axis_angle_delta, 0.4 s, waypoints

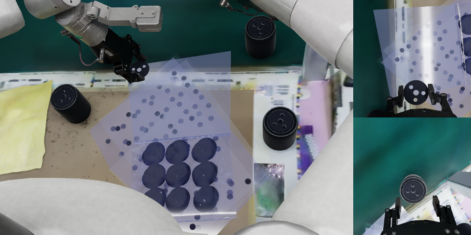R 563 -192 154, 30 -18 -94, -53 -85 -1, 56. L 454 68 112, 1 -34 -94, -100 -4 0, 45. Camera 12 -212 856, 39 22 -90, 10 -98 -19

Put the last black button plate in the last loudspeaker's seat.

right position: 0.0 0.0 0.0; gripper: 5.7
left position: 4.5 7.5 2.4; rotation: -0.01 -0.01 1.00 31.4; gripper: 3.9
